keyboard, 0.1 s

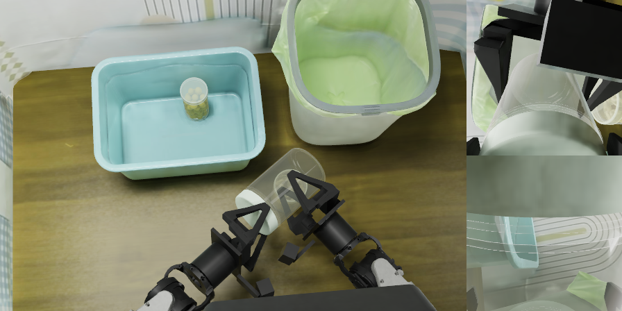R 99 1059 243, -68 0 73, 14 -98 13, 87. L 50 1037 174, 71 21 67, -1 96 -29, 85. Camera 1273, 0 96 27, 100 0 0

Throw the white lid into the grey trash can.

R> x16 L> r1 w1 k2 l2 x20
